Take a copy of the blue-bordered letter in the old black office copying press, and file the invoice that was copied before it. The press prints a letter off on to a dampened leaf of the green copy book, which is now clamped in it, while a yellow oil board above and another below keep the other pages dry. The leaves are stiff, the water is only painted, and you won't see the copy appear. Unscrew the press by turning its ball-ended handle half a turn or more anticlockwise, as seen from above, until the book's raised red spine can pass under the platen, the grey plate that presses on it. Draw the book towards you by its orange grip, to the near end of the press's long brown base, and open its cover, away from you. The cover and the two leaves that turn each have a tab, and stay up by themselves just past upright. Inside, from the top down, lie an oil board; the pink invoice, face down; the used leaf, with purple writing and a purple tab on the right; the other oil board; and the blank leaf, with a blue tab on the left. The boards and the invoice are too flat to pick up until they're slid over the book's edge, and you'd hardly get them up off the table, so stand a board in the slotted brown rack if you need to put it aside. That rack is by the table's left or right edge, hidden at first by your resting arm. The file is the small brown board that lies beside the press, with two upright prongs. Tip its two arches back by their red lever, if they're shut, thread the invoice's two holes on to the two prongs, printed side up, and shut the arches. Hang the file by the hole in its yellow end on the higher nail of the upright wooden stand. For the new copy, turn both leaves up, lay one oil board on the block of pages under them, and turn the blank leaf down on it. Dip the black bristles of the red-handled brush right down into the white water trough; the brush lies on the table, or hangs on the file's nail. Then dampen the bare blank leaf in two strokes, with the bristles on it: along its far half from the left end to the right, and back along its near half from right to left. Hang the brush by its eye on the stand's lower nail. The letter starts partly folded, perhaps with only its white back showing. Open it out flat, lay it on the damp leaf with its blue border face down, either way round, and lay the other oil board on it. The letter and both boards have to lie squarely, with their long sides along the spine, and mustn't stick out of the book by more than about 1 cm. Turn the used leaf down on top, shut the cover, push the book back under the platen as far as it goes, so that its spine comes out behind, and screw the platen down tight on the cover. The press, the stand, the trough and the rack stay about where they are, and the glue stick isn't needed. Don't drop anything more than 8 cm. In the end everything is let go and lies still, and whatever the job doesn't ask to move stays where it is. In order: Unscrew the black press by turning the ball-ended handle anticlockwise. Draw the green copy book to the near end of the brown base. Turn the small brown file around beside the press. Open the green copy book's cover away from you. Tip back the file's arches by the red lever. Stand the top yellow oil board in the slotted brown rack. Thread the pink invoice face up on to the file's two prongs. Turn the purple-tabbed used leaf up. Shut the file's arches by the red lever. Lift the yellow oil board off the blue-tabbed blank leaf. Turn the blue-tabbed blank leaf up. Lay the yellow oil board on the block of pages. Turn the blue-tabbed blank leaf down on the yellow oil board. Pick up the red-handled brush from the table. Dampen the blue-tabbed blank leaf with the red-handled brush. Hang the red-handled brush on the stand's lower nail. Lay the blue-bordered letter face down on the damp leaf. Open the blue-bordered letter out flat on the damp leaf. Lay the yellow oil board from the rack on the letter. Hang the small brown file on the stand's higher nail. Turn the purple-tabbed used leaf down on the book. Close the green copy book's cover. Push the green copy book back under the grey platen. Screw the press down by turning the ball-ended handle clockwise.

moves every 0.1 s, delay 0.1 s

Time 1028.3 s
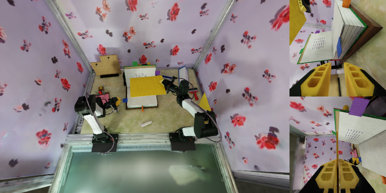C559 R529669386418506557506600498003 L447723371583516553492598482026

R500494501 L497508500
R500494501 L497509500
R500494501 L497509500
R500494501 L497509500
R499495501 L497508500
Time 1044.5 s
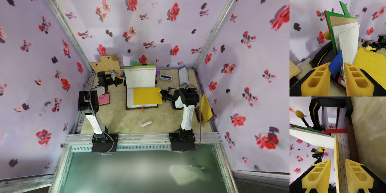C559 R532722395418516555516599496030 L455692412580516558559494420026

R510495508504501500500
R508495508504501500500
R506496507503501500500
R503497505503502500500
R502499503503503500500
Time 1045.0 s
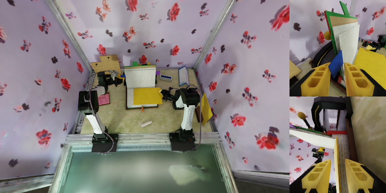C559 R534722395418515555516599497030 L455692412580516558559494420026

R501499502503503500500
R503499503503503500500
R504500503503504500500
R504500504503504500500
R504501504502504500500
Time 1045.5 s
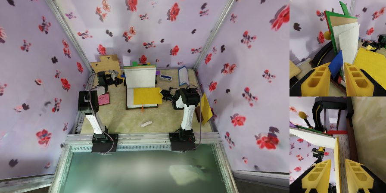C559 R534721394418514555516599498030 L455692412580516558559494420026

R504501504502504500500
R504502504501504500500
R504502504501504500500
R504502504501504500500
R504502504501504500500
R504502504501504500500
R503502504501503500500
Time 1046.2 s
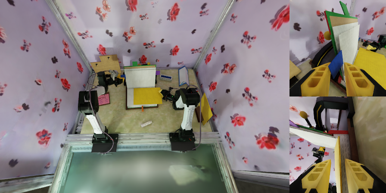C559 R534721394418513556516599499030 L455692412580516558559494420026

R503503503
R502504503
R502503502
R502503502
R502502502
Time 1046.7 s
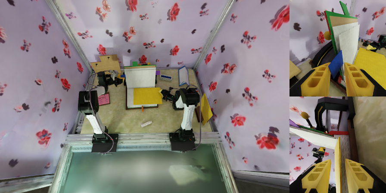C559 R534721395419513557516599501030 L455692412580516558559494420026

R502503502
R502503502
R502503502
R502503502
R502503502
R502502502
R501501502
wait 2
R499498500498501501488
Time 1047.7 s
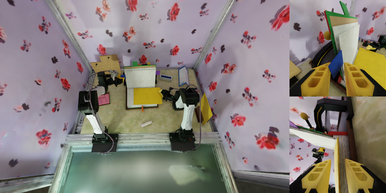C559 R534721395419513557516599500030 L455692412580516558559494420026

R497496498497501502488
R497498497495501502487
R497499497493500501493
R498494498495500501492
R499491499496500501495
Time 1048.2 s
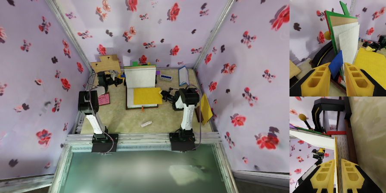C559 R534722394419515557515599496011 L455692412580516558559494420026

R499487499497500500491
R499487499497500500494
R499491498
R499500497495500499500
R498497496494500499500
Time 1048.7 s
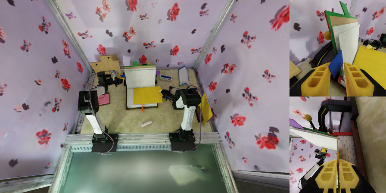C559 R534717395419512558513599498003 L455692412580516558559494420026

R496488496494500499500
R490480501497499499498
R483477506499499499498
R479490507497498499498
R477498508497498499498
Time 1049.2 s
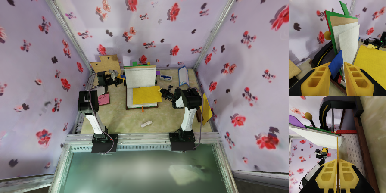C559 R530714395419514557514599496003 L455692412580516558559494420026

R478498507
R478499506498499500498
R479501506
R479502507497499500498
R485500507500500500498
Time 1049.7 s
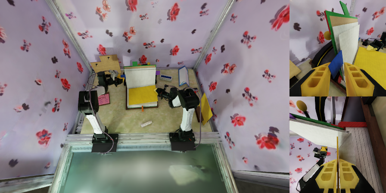C559 R522713396417514554515599497003 L455692412580516558559494420026

R491496507503500501498
R497496506
R498496506
R498494505503500494514
R499492504504500487507
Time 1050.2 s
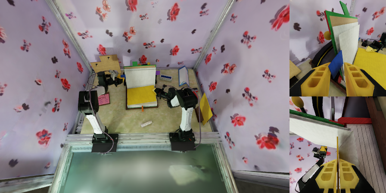C559 R518714396417514553515599497004 L455692412580516558559494420026

R499492504504500482511
R499491503504500480506
R507491505503500482511
R516492507502501483506
R525490504501499489500
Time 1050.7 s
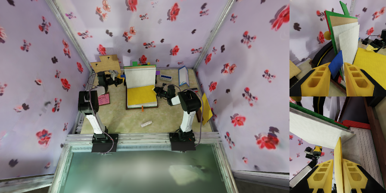C559 R518713396420527554532595500020 L455692412580516558559494420026

R529485501501497494500
R523483500502497497500
R515480497503495499500
R509478496503493500500
R509477496503493501500
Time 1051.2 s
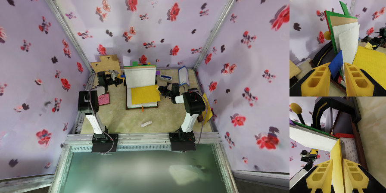C559 R529714398425534556540592497022 L455692412580516558559494420026

R510476498504494501500
R508476498504495501500
R503476498504494502500
R500477498504494502500
R498478498504495502500
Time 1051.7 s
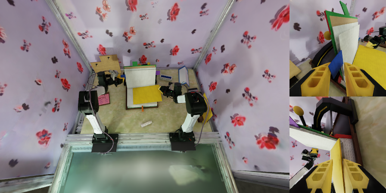C559 R533713398424535555540592497022 L455692412580516558559494420026

R497481497504496501500
R496483497504496500500
R495486495504496500500
R495487495504497500500
R496487496504497500500
R497487496504497500500
R497487496504497500500
R497487496504497500500
R497487496504497500500
R497487496504497500500
R497488496504498500500
R497491496502498501500
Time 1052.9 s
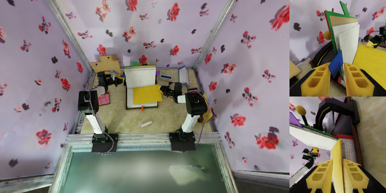C559 R533712398424534555540592499022 L455692412580516558559494420026

R497497496
R498499497
R498500497
R498499497
R498499497
R498499497
R498499497
R498499497
R498499497
R498499498
R498499499
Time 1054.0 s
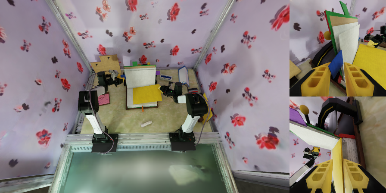C559 R532710397423533555540592501022 L455692412580516558559494420026

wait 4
R502504498497500506493
R506509498494500511493
R507510499494500514490
R506512501495500515493
R506511502496501515488
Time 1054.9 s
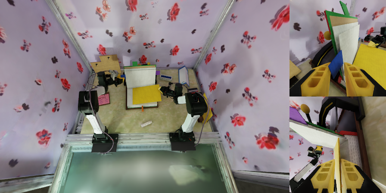C559 R532711396419527553531595498010 L455692412580516558559494420026

R505508502498501515492
R505505503499502511500
R505505502498502507500
R504505502499502504500
R505506502498502502498
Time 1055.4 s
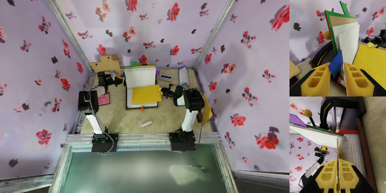C559 R532711396416517552518598497003 L455692412580516558559494420026

R496511502497502501498
R488515501497503501498
R484516500497503502498
R484517500497504502498
R488516503497505502498
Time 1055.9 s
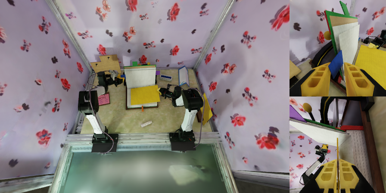C559 R527711394414515549516599498003 L455692412580516558559494420026

R490514505498506502498
R490514505498506502498
R489514505497506502498
R495512506497507501498
R501511507498507501498
